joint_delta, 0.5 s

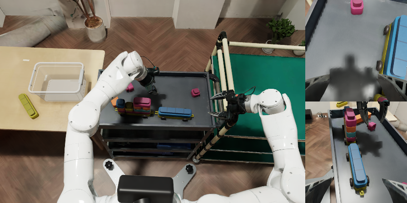R joints -9 -16 10 -76 50 7 77, 459 -285 296, 19 77 -61, 98 -21 4, 66. L joints -2 -79 13 -40 -52 34 -62, 591 -16 224, 8 -47 -88, -97 -26 5, 62. Camera 8 -3 1199, 45 0 -89, 4 -100 3

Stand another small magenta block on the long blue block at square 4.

R500500500500500500500501 L525607477470482459535501
